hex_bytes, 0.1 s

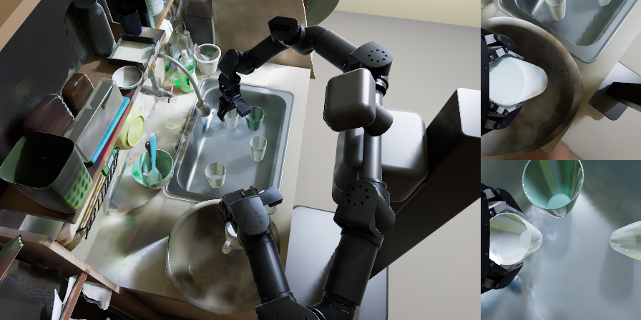R -43 1269 1012, 0 100 0, -83 0 -56, 81. L -4 1062 394, -2 100 -2, 39 -1 -92, 77. Camera 1336, 0 85 52, 100 0 0

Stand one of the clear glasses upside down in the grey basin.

8048007D67FF8077F866E7FF7FE8418008008006AE
